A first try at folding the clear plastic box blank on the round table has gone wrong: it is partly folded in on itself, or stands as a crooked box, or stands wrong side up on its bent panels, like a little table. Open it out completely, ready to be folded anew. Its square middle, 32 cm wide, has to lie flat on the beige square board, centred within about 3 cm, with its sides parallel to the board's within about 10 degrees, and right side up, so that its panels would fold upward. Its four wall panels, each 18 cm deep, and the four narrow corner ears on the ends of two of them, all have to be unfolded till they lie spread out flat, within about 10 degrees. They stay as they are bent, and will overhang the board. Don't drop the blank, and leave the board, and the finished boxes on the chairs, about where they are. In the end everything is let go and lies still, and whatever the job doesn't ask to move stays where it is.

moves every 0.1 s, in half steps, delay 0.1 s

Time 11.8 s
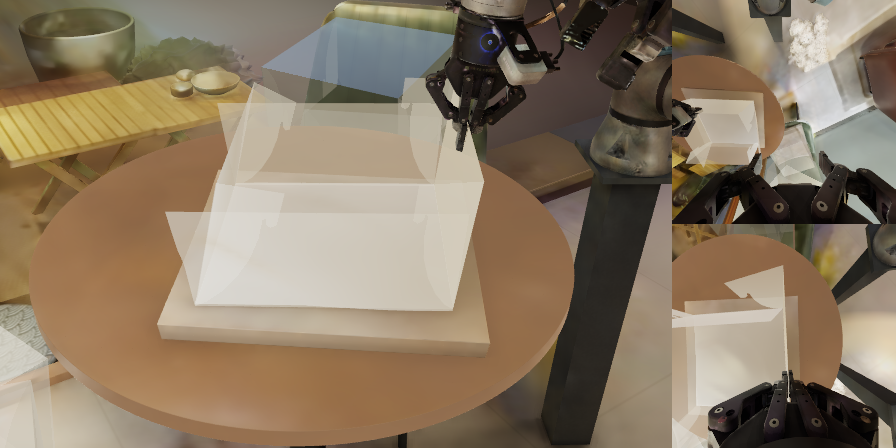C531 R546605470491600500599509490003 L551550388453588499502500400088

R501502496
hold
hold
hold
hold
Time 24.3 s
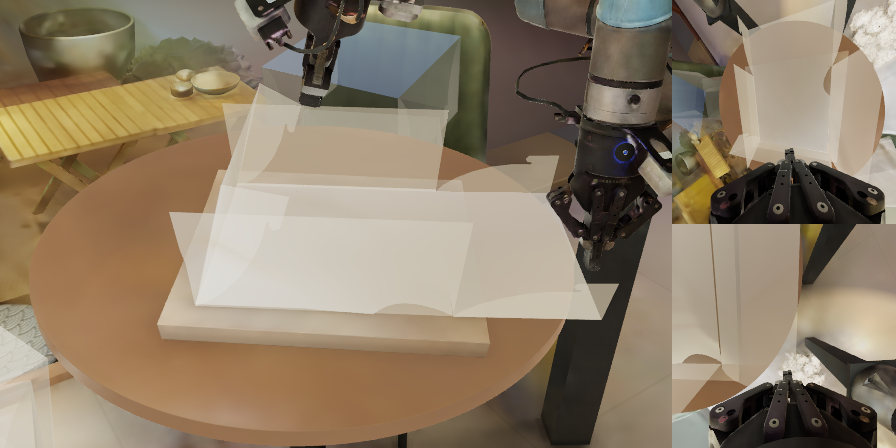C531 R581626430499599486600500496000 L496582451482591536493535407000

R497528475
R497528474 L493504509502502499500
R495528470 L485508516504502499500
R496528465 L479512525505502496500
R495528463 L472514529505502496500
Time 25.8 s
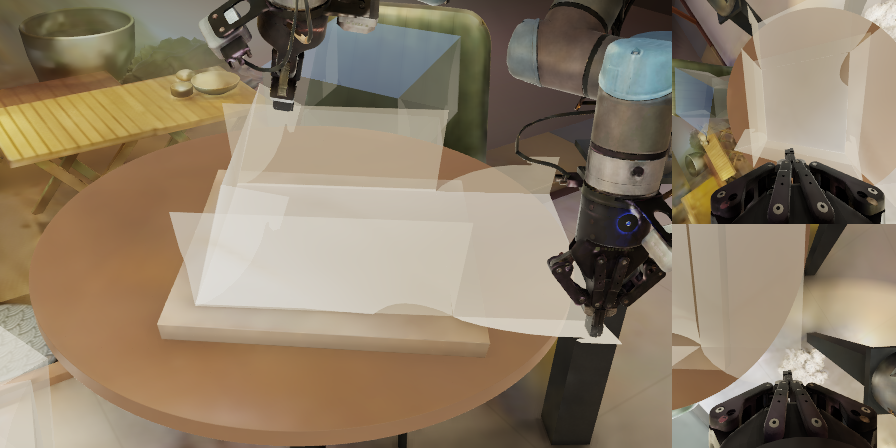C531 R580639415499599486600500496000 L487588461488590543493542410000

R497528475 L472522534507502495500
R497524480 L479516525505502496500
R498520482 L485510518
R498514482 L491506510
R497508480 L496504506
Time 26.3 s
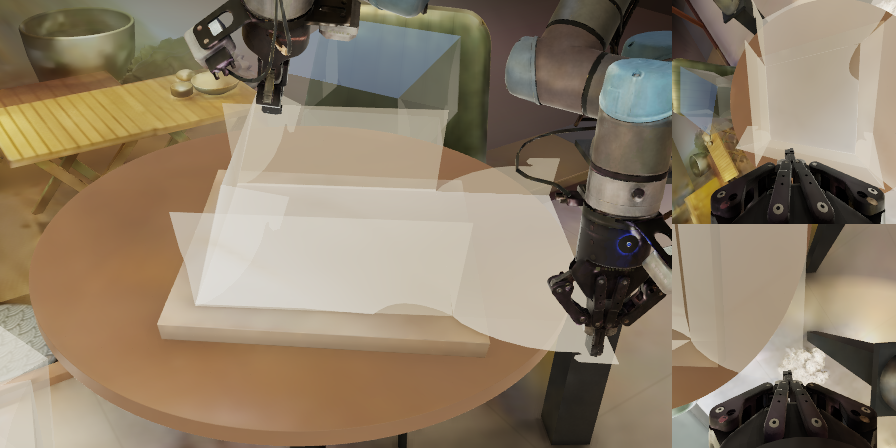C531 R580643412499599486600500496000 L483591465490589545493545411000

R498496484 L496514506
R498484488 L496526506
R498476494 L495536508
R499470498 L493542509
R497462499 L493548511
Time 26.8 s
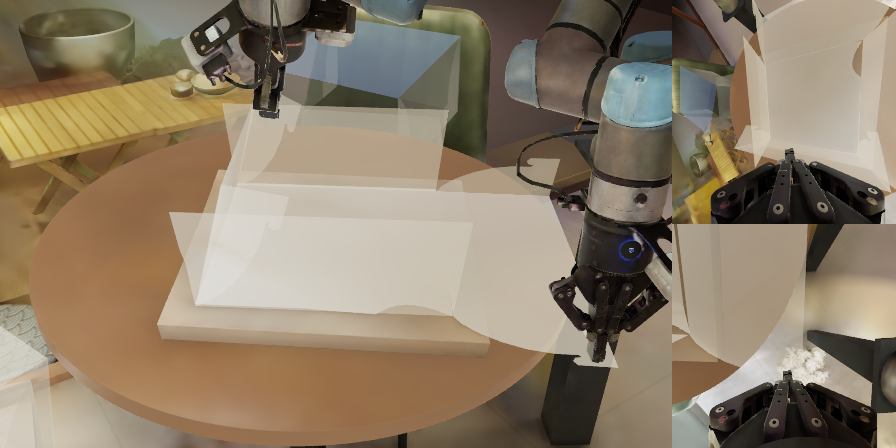C531 R580642410499599486600500496000 L482594466490589545493545411000

R498464501 L493544509
R500470511 L490542508
R500476523 L487540505
R500482534503500501500 L486538503
R499486545 L484538504
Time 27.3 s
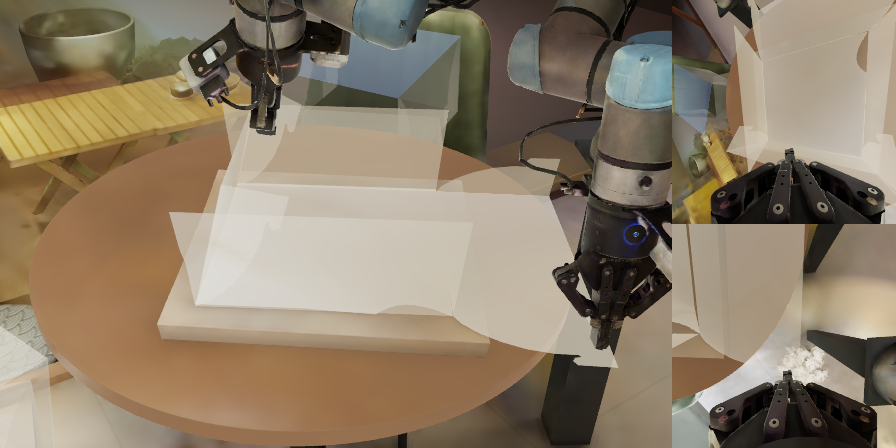C531 R580638412499599486600500496000 L481600467490589545493545411000

R499488549504500501500 L484538502
R500488551 L481538501
R500490551504500501500 L481538501
R500490551 L480538499
R501492542504500501500 L483528500
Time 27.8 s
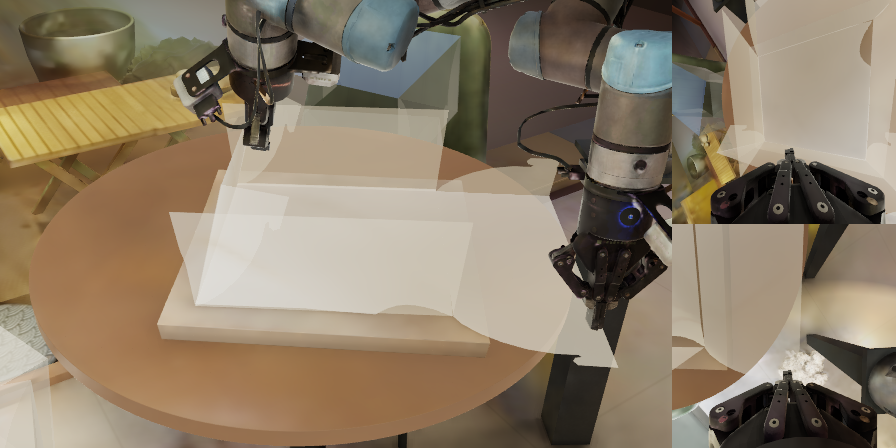C531 R580636419499599489600500496000 L479606467490589545493545411000

R501492542 L481518501
R501490542504502501500 L479510501
R499490545 L477502502
R499490549504500501500 L475498503
R500490551 L475498503
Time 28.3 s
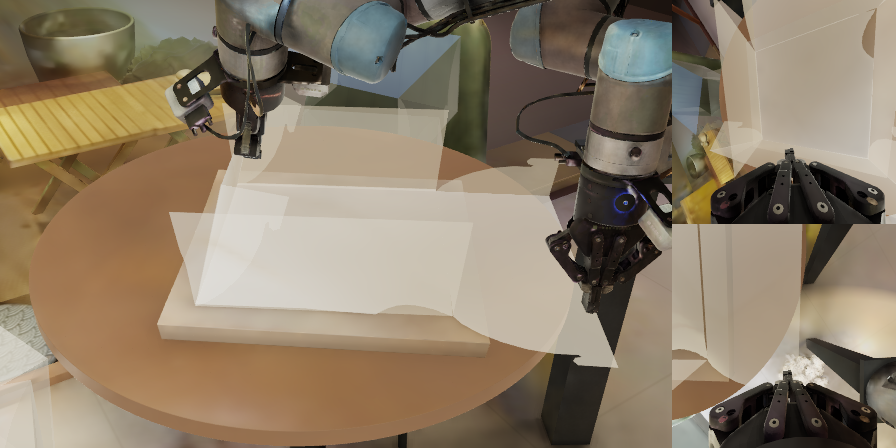C531 R580635425499600491600500495000 L476608468490589545493545411000

R500490551504500501500 L474496503
R500490551 L474496503
R500490551506500500500 L474496503
R501492542 L479498501
R501492542 L479498501
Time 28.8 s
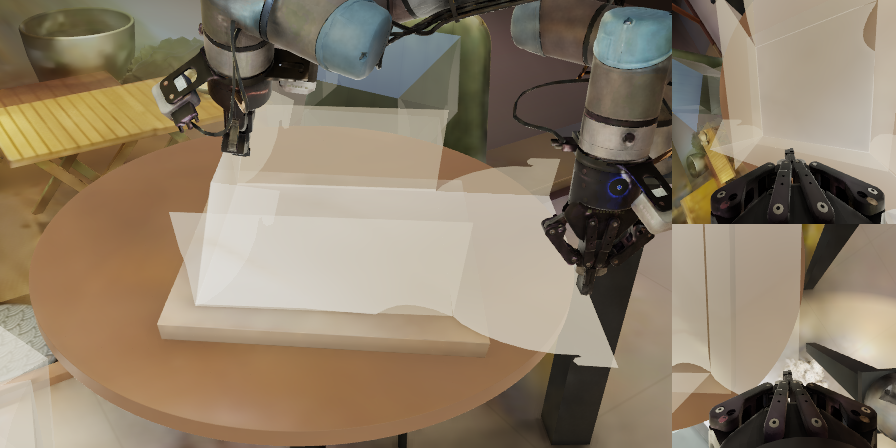C531 R581634432499600493600500496000 L472607468490589545493545411000

R501492542 L479498501
R500490547504500501500 L477496502
R501490549 L475496503
R500490551504500501500 L474496503502500499500
R500490551 L474496503
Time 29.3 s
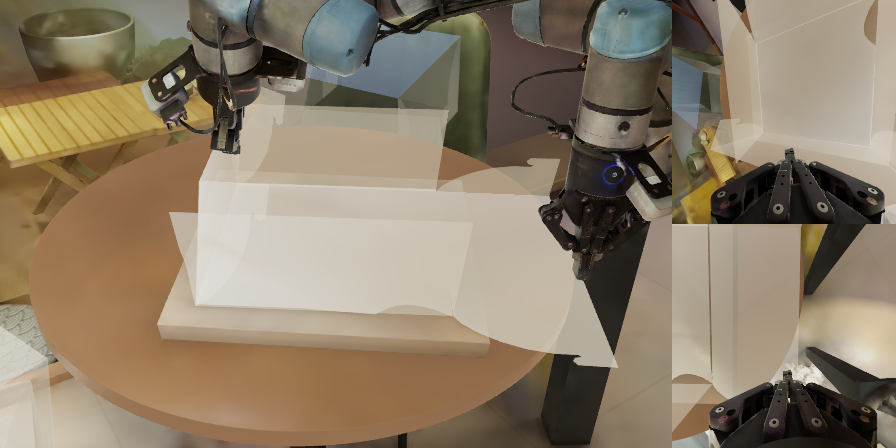C531 R581633438500600495600500496000 L469607469490589545493545411000

R500490551504500501500 L473496501
R500490551 L473496501
R501492542504500501500 L479496501
R501492542 L475498503
R501492542504500501500 L472500504
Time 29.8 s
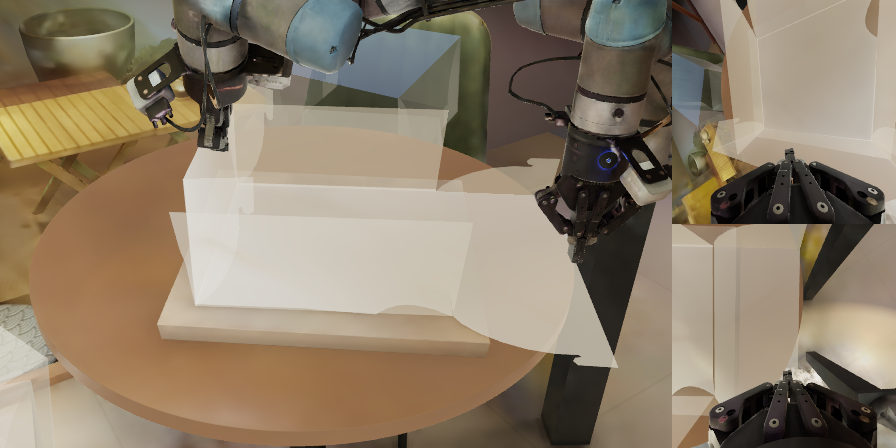C531 R581631445500600497600500496000 L465606469490588546493545411000

R502492546 L467502503
R501492549504500501500 L463504505502500499500
R501492551506500500500 L462504505
R500490551 L462504505
R500490551 L462504505
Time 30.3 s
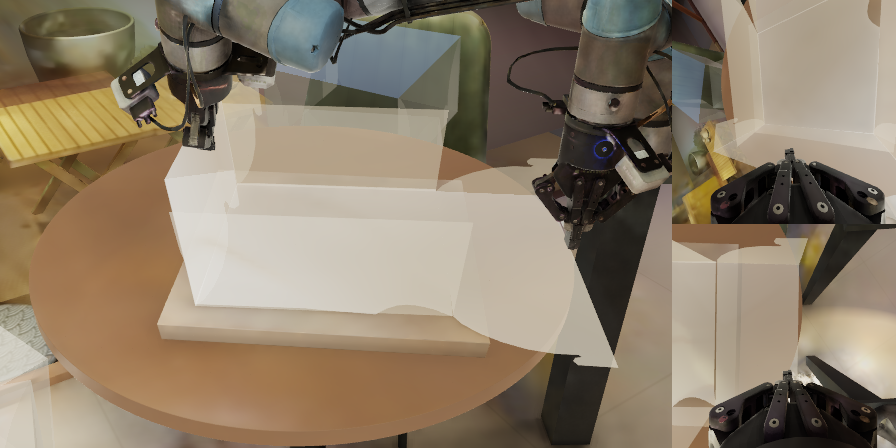C531 R582630452500600500600500496000 L460606470490588546493546411000

R500490551504500501500 L461504504
R501492542 L467504503
R501492542504500501500 L469508503503500501500
R501492542 L469510503
R502492546504502501500 L467512503501500504500
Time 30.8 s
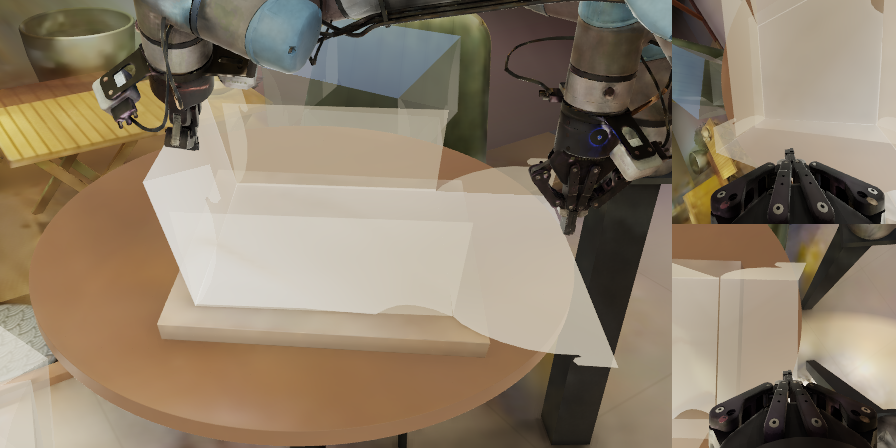C531 R582629459500600502600500496000 L455607471490588547493547412000

R501492549 L465514502502500506500
R501492551504500501500 L463514503500498506500
R501492551504500501500 L461516504500498506500
R501492551 L461516504500498506500
R502490552506500500500 L461516504
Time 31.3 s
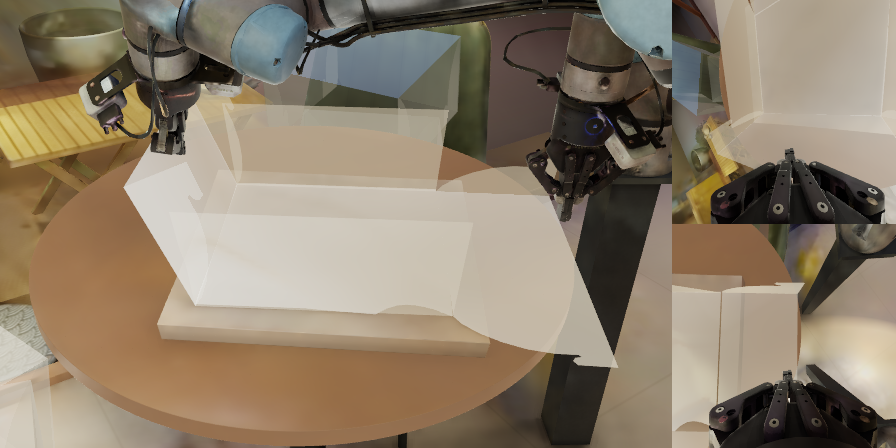C531 R582628465500600504600501495000 L450609472488587547492547412000

R501492542 L469512503
R501492542 L470514500498498505500
R501492542 L470518500496498506500
R502492546504500501500 L470522500494498506500
R501492549 L468524501492498507500
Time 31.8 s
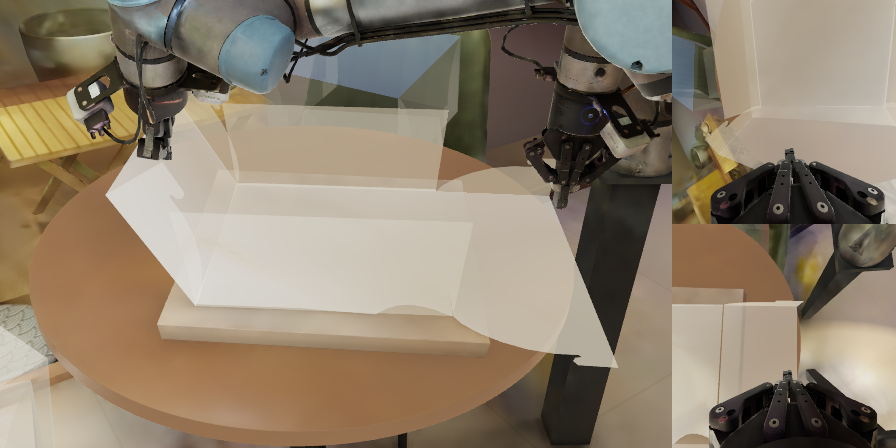C531 R582627472500600506600500495000 L445611472485587546491546411000

R501492551504500501500 L467526503491498505500
R501492551 L468526505489498506500
R501492551504500501500 L468526505489498506500
R502492552506500500500 L468526505489498506500
R501492542 L474522503491498505500
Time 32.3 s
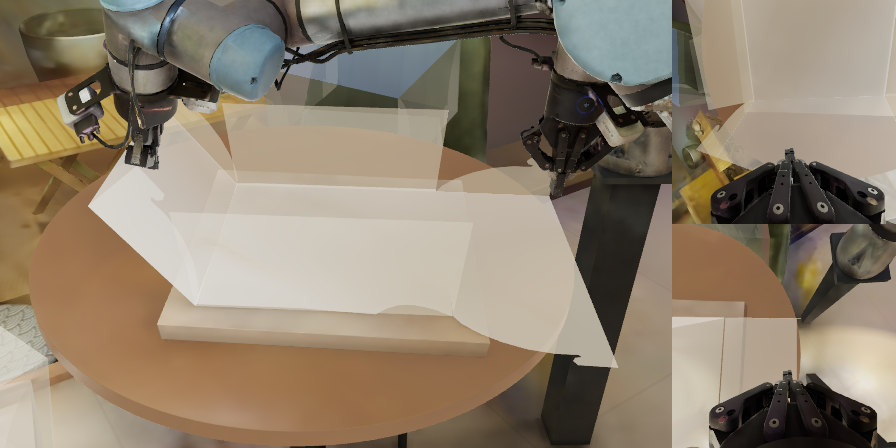C531 R583625479500600508600501496000 L440615472482589542491541409000

R501492542 L475524503491498505500
R501492542 L475526503491498505500
R502492546504500501500 L475528503491498505500
R503492548 L474532503489498506500
R501492551504500501500 L474532503489498506500
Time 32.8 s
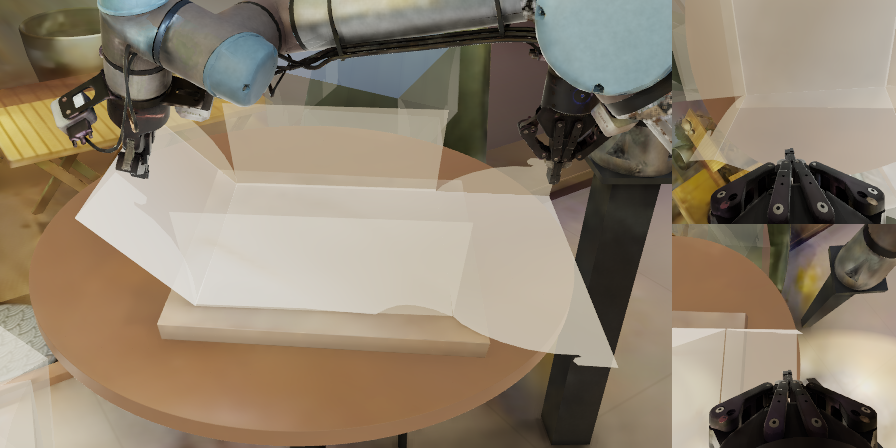C531 R583624486500599511600501496000 L436619472479590537491536407000

R501492551 L474534503489498504500
R502492552504500501500 L474534503489498504500
R502492552506500500500 L474534503489498504500
R502494542 L480528503491498503500
R502504533 L479530501491498503500
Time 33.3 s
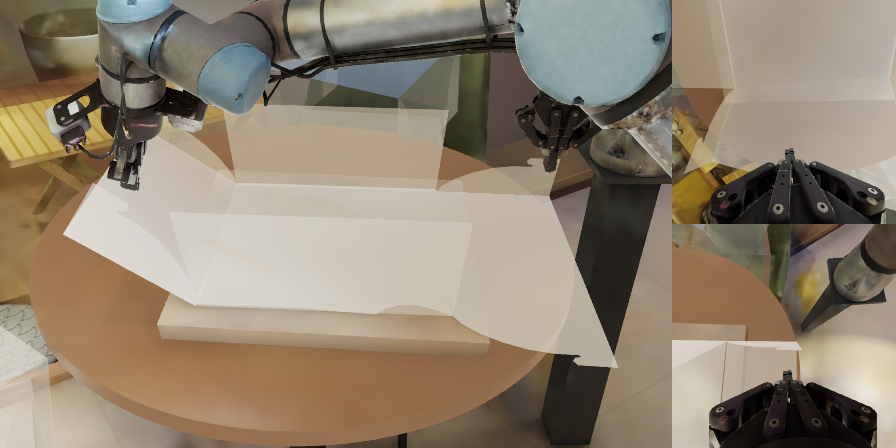C531 R583623493500599513600501496000 L432624473477592532491531405000

R501514527 L477532502489498504500
R501524525 L475536501489498504500
R500530523 L473538501487498505500
R500532523 L472540500487496505500
R499534522 L472542500487496505500
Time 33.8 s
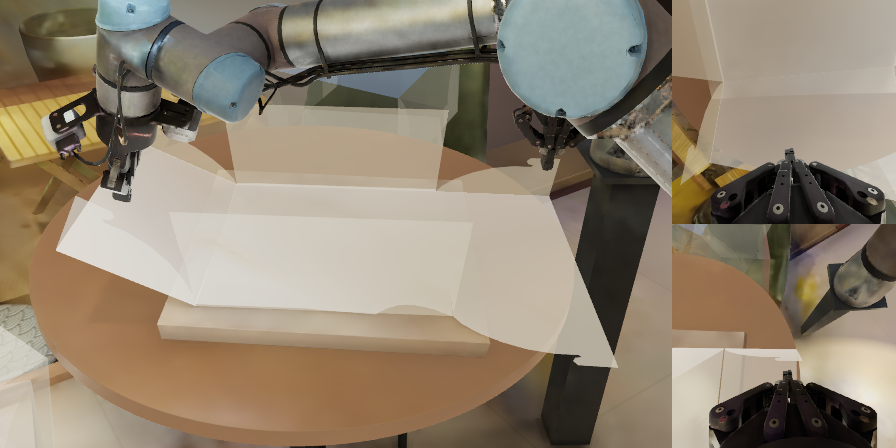C531 R584626497500599514600500496000 L429629473474593526491525404000

R499536522 L472542500486496503500
R500528517 L477534502488498502500
R501520525 L481532501488498502500
R502512533499500498500 L485530501490498502500
R501508542 L487532498490498502500
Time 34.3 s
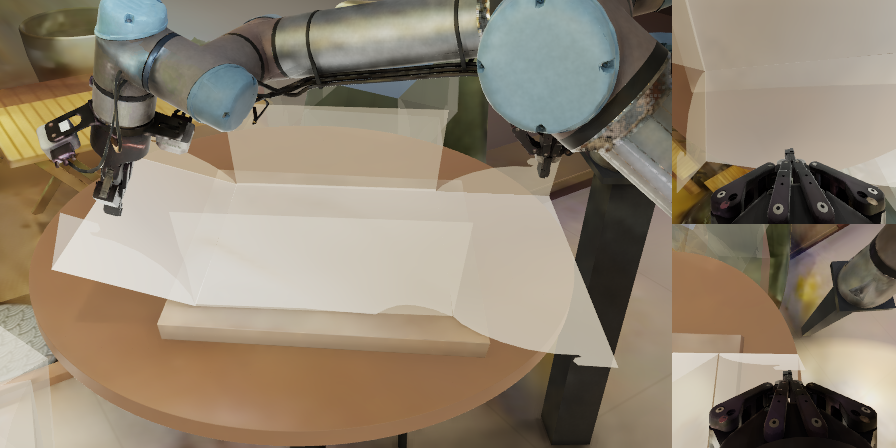C531 R584630500500599514600500496000 L425634472473594520492518402000

R502504546 L489532498490498502500
R503502548 L489534498490498502500
R503502550499502498500 L489534498488498502500
R503502550 L489534498488498502500
R503500550 L489532500488500502500
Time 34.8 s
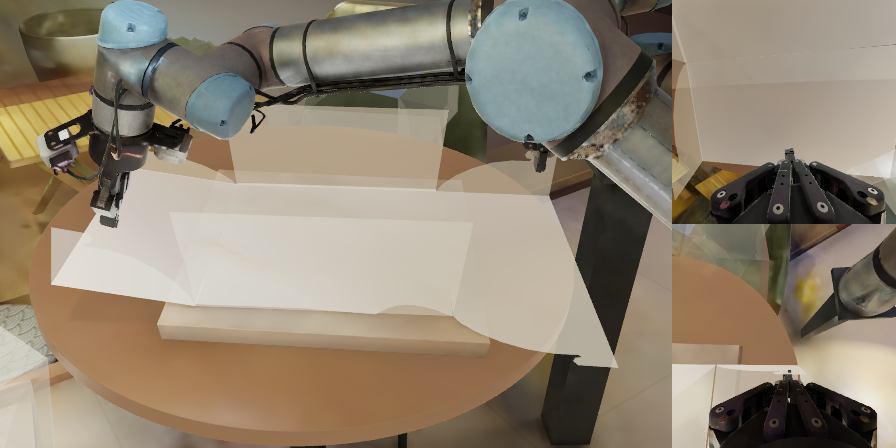C531 R584630507501599514600499495000 L423639472471595514493513401000

R503508548499500496500 L491526499492500501500
R503516544 L494520500494500500500
R504524541501500496500 L496516501
R504528541 L498512501
R504530539501500496500 L498510501
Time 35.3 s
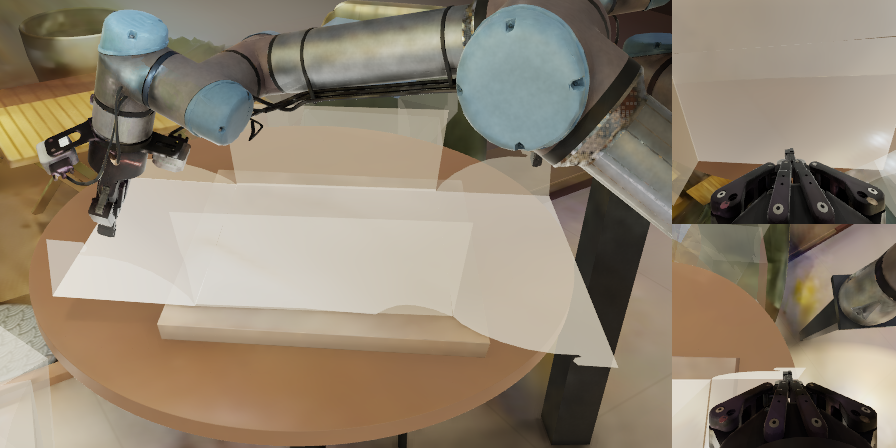C531 R584632513503599513600497495000 L422642472471595511493509401000

R504530541 L500508500498500501500
R503524531 L500506500
R503526531 L500496500
R502528529 L501486502
R501532532 L501478502
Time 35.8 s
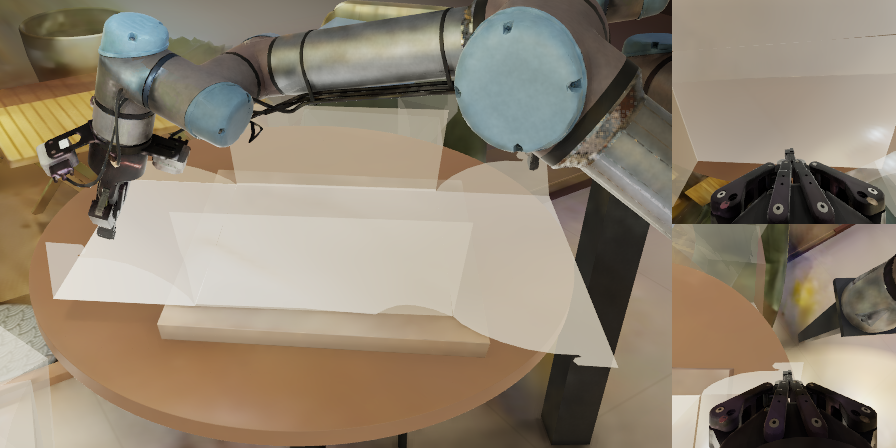C531 R585636518505599514600496495000 L422642472471595510494509401000

R501532532499500498500 L501470502
R500532530 L499464503
R502532529 L499464503
R502526523 L501468502
R501524521 L501476502
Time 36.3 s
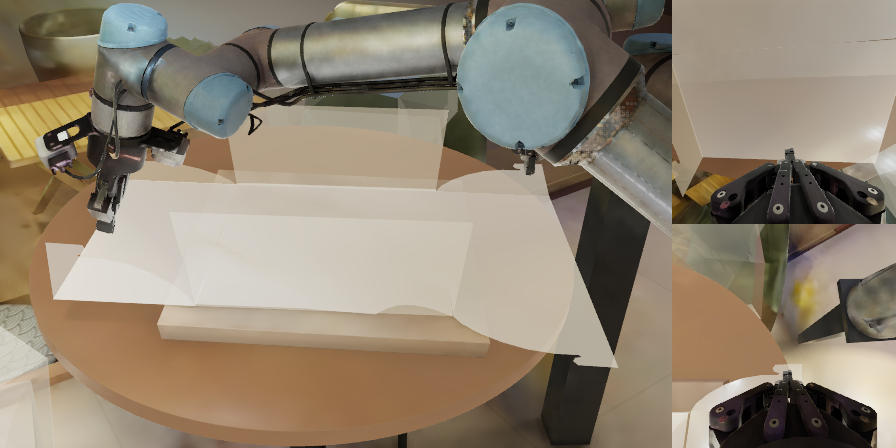C531 R585641522506599513600495495000 L422639472471595510494508401000

R502520516 L501482502
R501514519 L499488503
R501510519 L499490503
R502506516 L498492501
R500498513 L500494500
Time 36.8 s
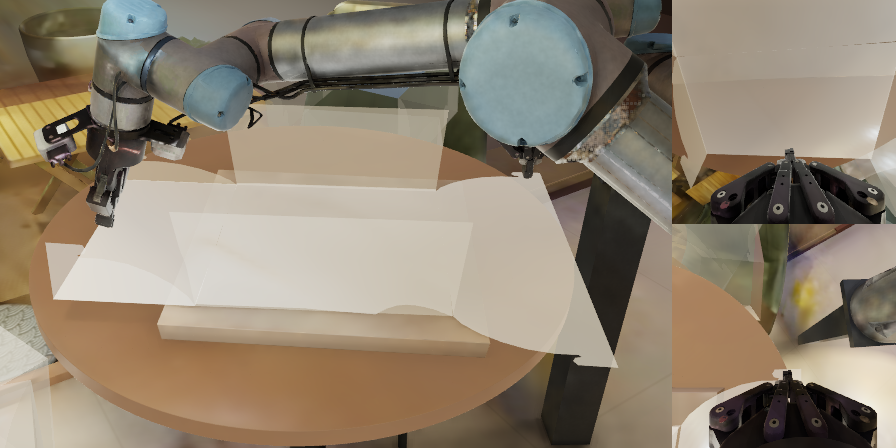C531 R585643525506599513600495495000 L422637472471595510493508401000

R501492508
R499488504
R501486504
R499484503 L500504500
R499484503 L500504500
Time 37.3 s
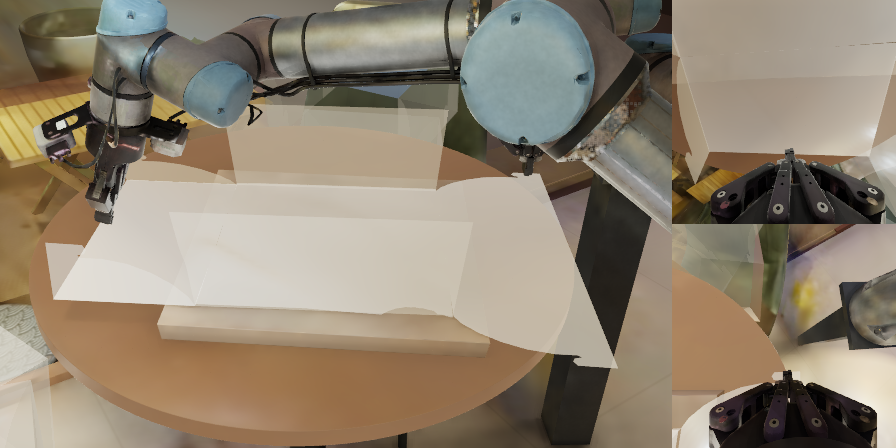C531 R586642526506599513600495495000 L422636472471595510493508401000

R499486503 L500504500
R499486503
R499488503
R498488501
R498490501
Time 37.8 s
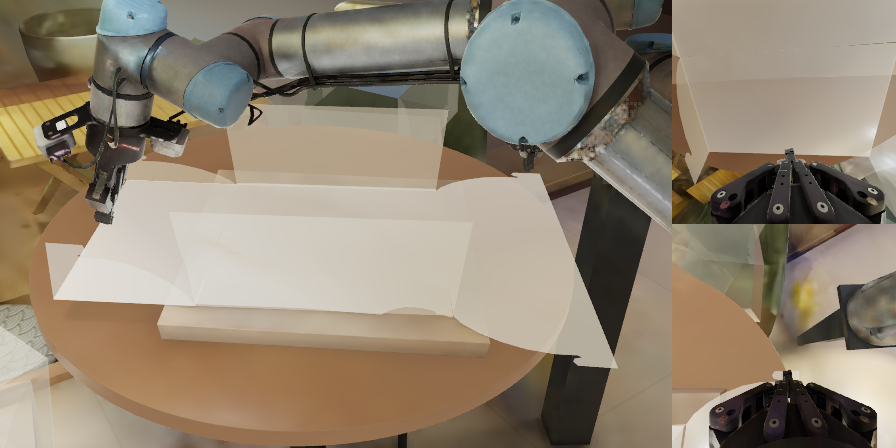C531 R586640526506599513600495495000 L422636472471595510493509401000

R498490501
R498490501
R499490503
R499490503
R499490503
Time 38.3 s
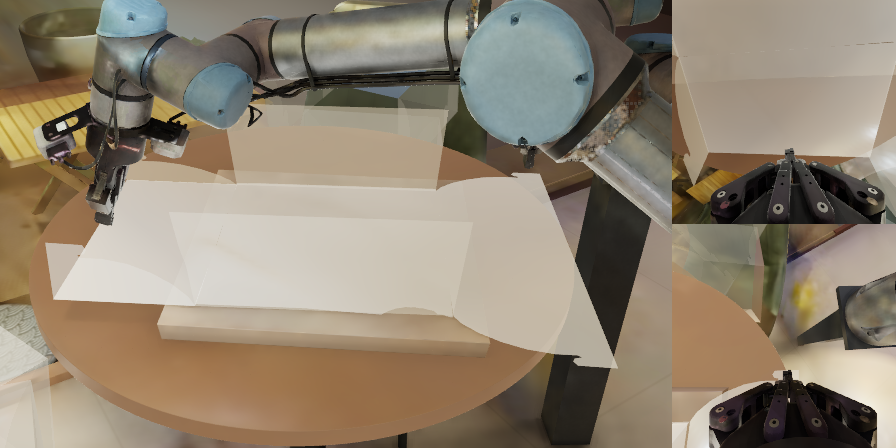C531 R586639526506599513600495495000 L422637472471595510493508401000

R499490503
R498492501
R498492501
R498494501
R498496501
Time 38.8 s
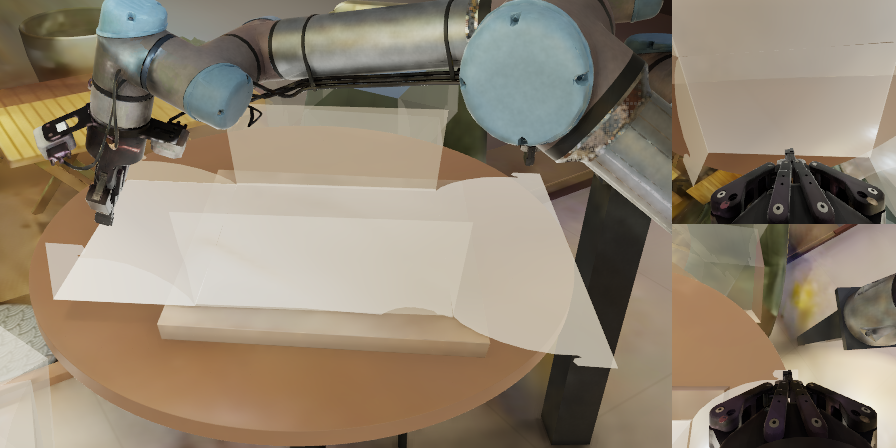C531 R586638526506599513600495495000 L422637472471595510493508401000

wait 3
R488488496
R458458483502500506500
R415418461503500509500
R375374433504500516500
R343336402503498520500
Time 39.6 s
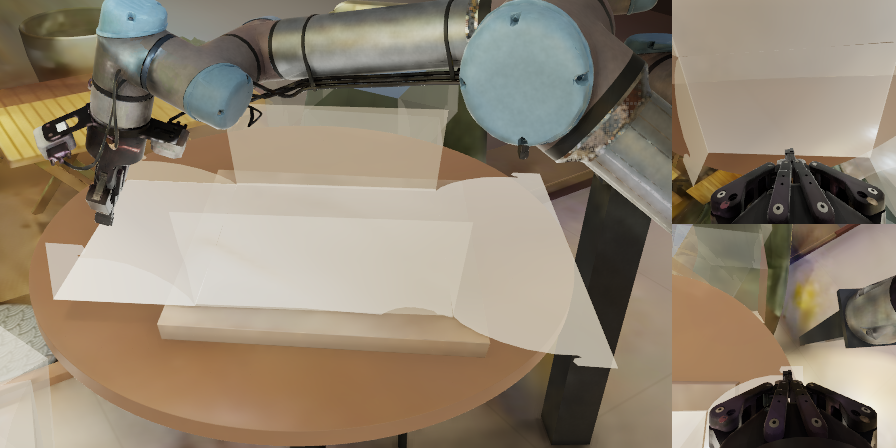C531 R579631523503599514600498495000 L422637472471595510493508401000

R371362415502498516500
R369350397501498519500
R376350388500500517500
R385354384498500518500
R408378399499500515500
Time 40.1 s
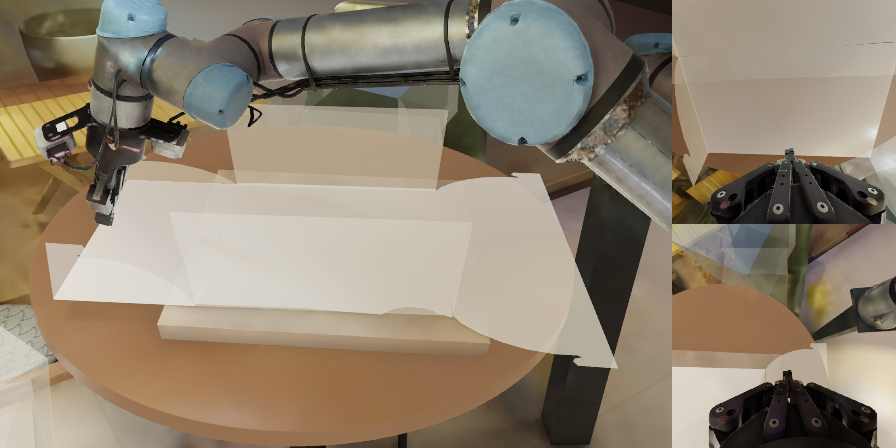C531 R558608508493599515600508496000 L422637472471595510493508401000

R440416428500500511500
R465450455500500506500
R483474476
R491488488
R496496495
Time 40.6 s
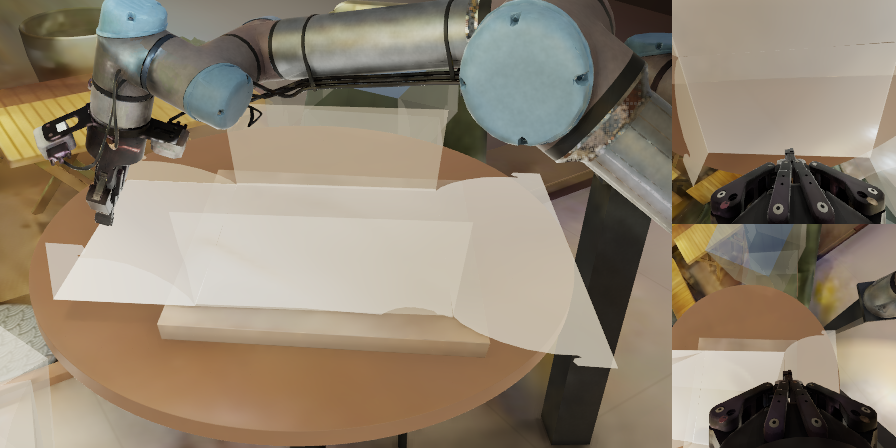C531 R551597499488598515599512496000 L422637472471595510493508401000

hold
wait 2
L524476478496498495500
L581424430486498486500
L644378381478498476500
L632388390482498479500
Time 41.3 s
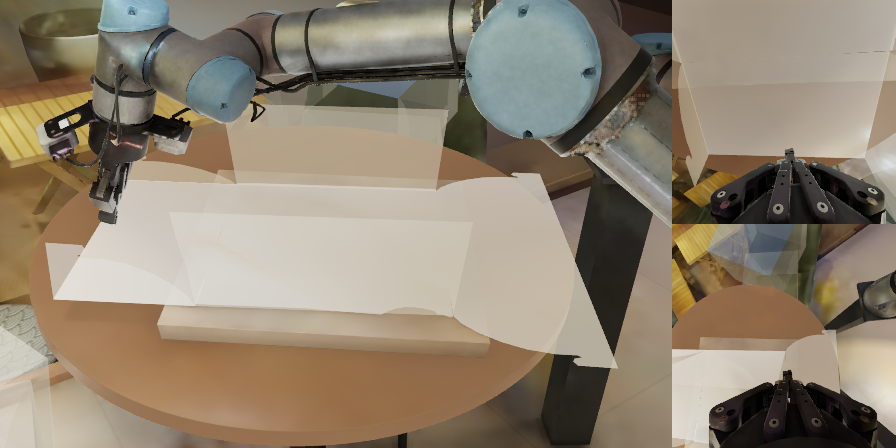C531 R550597499488598515599512496000 L427632468474596507494506400000

L634394389482498479500
L595430423488498485500
L562456448493498492500
L534476471496500495500
L515488484
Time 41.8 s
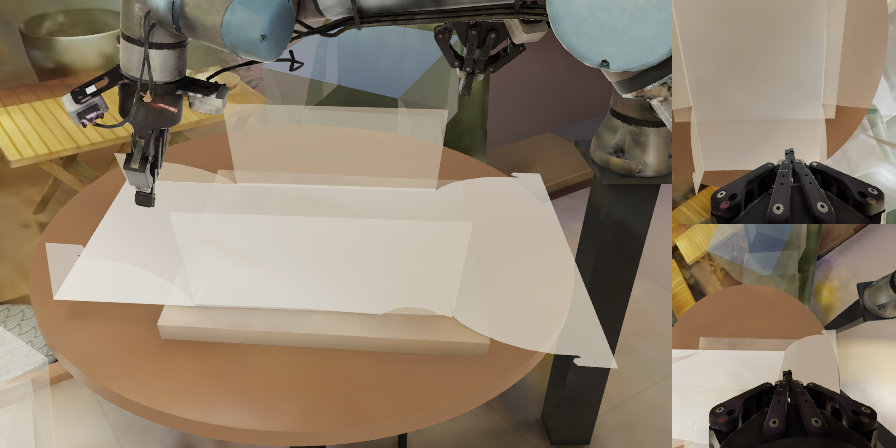C531 R550597499489598515599512496000 L443619455482598500495499400000

L507494491
L502496495
L501498496
hold
hold
